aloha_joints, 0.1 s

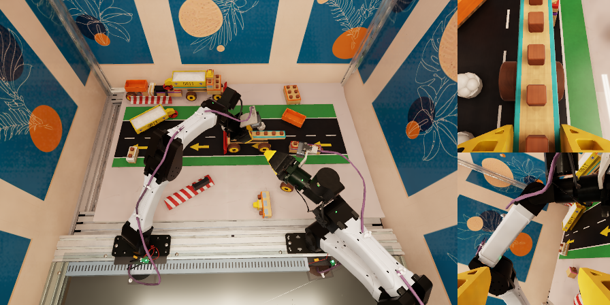R joints 32 26 22 6 -15 68, 204 -129 273, 69 73 2, 28 -24 -93, 65. L joints -35 136 119 -44 35 45, 406 -95 97, 0 -69 -72, -100 -1 1, 31. Camera -166 -1 943, 50 -1 -87, -1 -100 0
[-0.617, 2.373, 2.085, -0.776, 0.605, 0.783, 0.33, 0.559, 0.450, 0.382, 0.098, -0.257, 1.195, 0.70]

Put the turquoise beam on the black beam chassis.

[-0.610, 2.359, 2.049, -0.719, 0.612, 0.788, 0.00, 0.559, 0.450, 0.382, 0.098, -0.257, 1.195, 0.70]
